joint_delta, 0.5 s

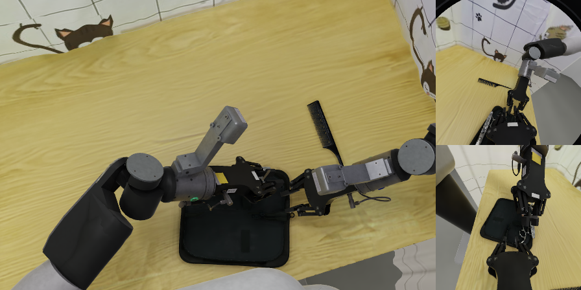R joints -30 69 -7 -109 24 -7 53, 236 -174 52, 5 79 -61, 100 -6 -1, 25. L joints -27 27 58 -106 -44 48 -27, 277 -144 115, -10 -84 -53, -91 -14 39, 22. Camera 110 9 1078, 26 -8 -96, -29 -96 0

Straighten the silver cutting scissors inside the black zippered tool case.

R500500500500500500500501 L800549269397256497704501
